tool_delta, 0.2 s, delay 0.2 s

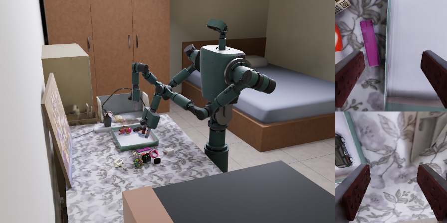R -212 737 2110, 0 100 1, -13 -1 99, 43. L -131 784 1766, -31 95 -11, -39 -3 92, 51. Camera 872, 0 34 94, 100 0 0

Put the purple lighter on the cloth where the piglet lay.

R500500500500500500501 L510466489511502481499
